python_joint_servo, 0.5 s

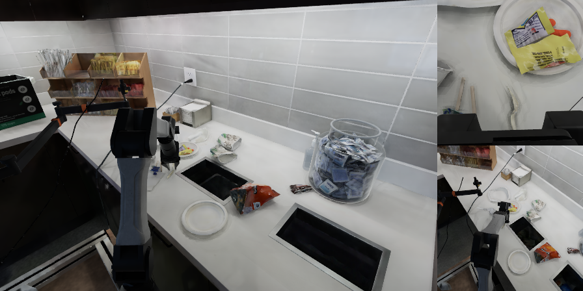R joints 46 123 91 -26 -4 -6, 338 365 14, 32 43 -85, 80 -60 0, 25. Camera -54 -352 575, 60 63 -49, 72 -69 -2
arm.servo_j([0.810, 2.155, 1.595, -0.452, -0.065, -0.100])
arm.gripper.move(0.025)

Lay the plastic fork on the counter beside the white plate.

arm.servo_j([0.810, 2.102, 1.587, -0.449, -0.064, -0.099])
arm.gripper.move(0.000)
